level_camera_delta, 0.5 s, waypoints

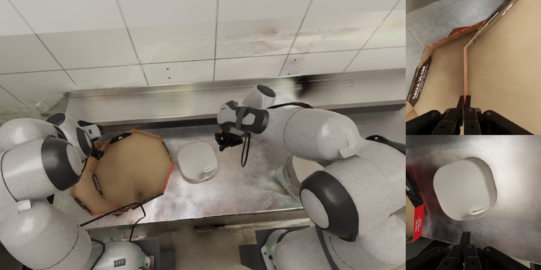R 72 970 387, -35 91 -20, 93 36 1, 1. L -502 1072 385, 1 100 -2, 96 -2 -29, 4. Camera 1213, -1 91 42, 100 1 0

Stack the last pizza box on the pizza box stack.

R500500500500500500499 L417499484501499497496
